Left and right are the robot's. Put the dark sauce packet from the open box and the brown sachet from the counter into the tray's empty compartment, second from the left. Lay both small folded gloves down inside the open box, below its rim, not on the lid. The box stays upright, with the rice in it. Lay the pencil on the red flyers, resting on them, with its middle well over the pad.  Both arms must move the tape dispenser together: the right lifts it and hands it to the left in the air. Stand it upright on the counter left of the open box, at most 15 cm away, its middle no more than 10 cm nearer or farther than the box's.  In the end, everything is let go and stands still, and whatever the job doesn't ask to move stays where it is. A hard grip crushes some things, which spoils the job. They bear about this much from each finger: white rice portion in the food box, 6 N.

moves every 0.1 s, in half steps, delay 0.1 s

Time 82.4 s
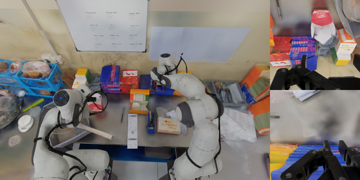C555 R550766431510599488401511507024e574659329 L421711376499586551400497502088e431671224

R248542422514508509500e422498468
R311534435512508509500e443496473
R292536410510508510500e436496465
R293536392510508510500e436496461
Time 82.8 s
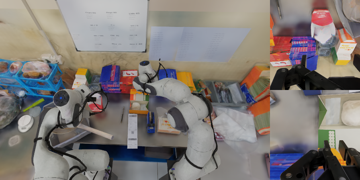C555 R515771421508600494401508509024e562660326 L421711376499586551400497502088e431671224

R284536374511510512500e434498455
R291536362509508514500e436498451
R326532368507508512500e446496452
R375526392505508512500e462496460
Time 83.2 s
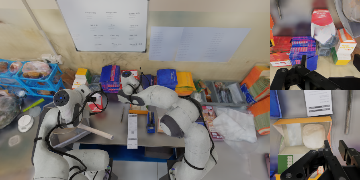C555 R482775402504600498401504512024e553661321 L421711376499586551400497502088e431671224

R429518431502508510500e479494471
R472510467502506508500e493494482
R500506490500506506500
R510504500500504504500
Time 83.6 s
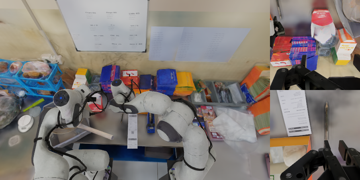C555 R472777393502600499401502514024e549661318 L421711376499586551400497502088e431671224

R508504498500504504500
R506504496500504504500
R504504494500504504500
R504504494
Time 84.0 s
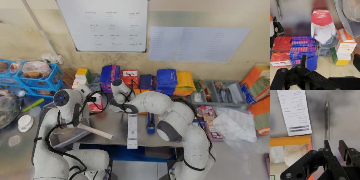C555 R473778394501600499401501515024e549661318 L421711376499586551400497502088e431671224

R504502494
R504498492
R502494492
R502490494
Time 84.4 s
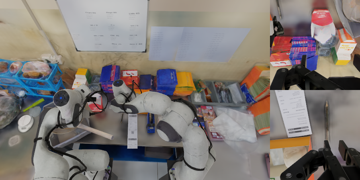C555 R473779393500600499401500516024e549661317 L421711376499586551400497502088e431671224

R502490496
R504492498
R504496500
hold
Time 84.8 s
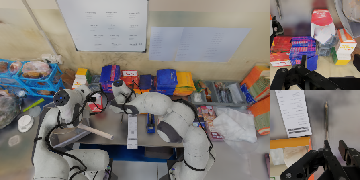C555 R473777393500600500401500516024e549660317 L421711376499586551400497502088e431671224

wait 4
R498526502500496500500
R498550502
R496578504500492500500
R490600508500490502500
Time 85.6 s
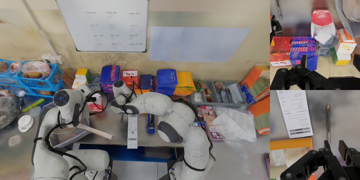C555 R474781392500600500401500515024e549661317 L421711376499586551400497502088e431671224

R489598513500490502500
R487596515500490502500
R487584515500492502500
R487572515500492502500
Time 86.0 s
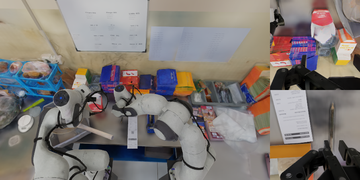C555 R474794392501600500401501511024e545665321 L421711376499586551400497502088e431671224

R487558515500494502500
R487548515
R485542515
R485536517
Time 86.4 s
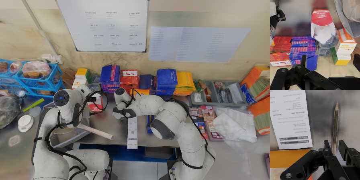C555 R474801392501600499401501510024e543668323 L421711376499586551400497502088e431671224

R485534517
R485532517
R485532517
R485532517
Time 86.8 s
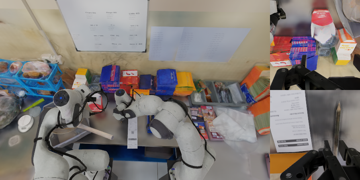C555 R474804392501600499401501510024e542670324 L421711376499586551400497502088e431671224

R483530517
R483524517
R483518517
R483514517
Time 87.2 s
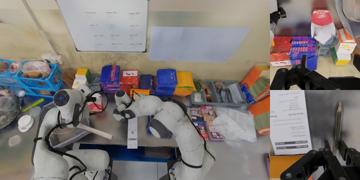C555 R474806392501600499401501510024e541671325 L421711376499586551400497502088e431671224

R483512517
R487512515
R490512510
R494508504
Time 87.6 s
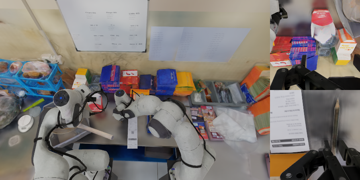C555 R473807394500600500400500509024e541672325 L421711376499586551400497502088e431671224

R496504500
hold
R502502496
R504502496
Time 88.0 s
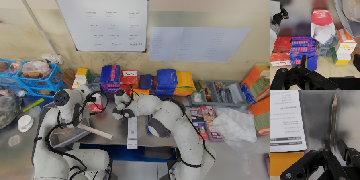C555 R472808395499600500400499509024e541673326 L421711376499586551400497502088e431671224

R504502496
R504502496
R504502496
R504502496
R504502496
R504502496
R504502496500498498476
R504502496500498498476
R504502496500498498477
R508502498500500498492
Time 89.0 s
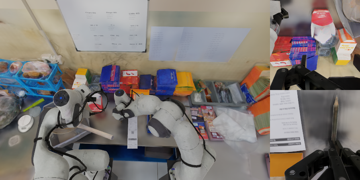C555 R471807394499600500400499508007e541673326 L421711376499586551400497502088e431671224

R508502500500500498493
R508502500500500498493
R508502500
R508502500
R508502500
R508502500
R506484502
R504464504
R504424504
R502382504
